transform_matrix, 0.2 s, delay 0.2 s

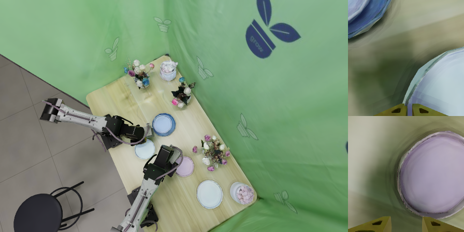R 235 -104 90, 36 -6 -93, 44 -87 23, 22. L 158 83 50, 31 -34 -89, -27 -93 26, 2. Camera 251 -92 1035, 11 21 -97, 88 -47 0
right matrix: 0.822 0.443 0.357 0.235 0.494 -0.867 -0.061 -0.104 0.282 0.227 -0.932 0.090; gripper: 0.022
left matrix: 0.911 -0.268 0.312 0.158 -0.157 -0.928 -0.338 0.083 0.380 0.259 -0.888 0.050; gripper: 0.002

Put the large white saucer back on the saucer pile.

right matrix: 0.824 0.438 0.359 0.236 0.489 -0.870 -0.059 -0.103 0.287 0.224 -0.931 0.092
left matrix: 0.907 -0.149 0.394 0.208 -0.003 -0.938 -0.346 0.120 0.421 0.313 -0.851 0.075; gripper: 0.000
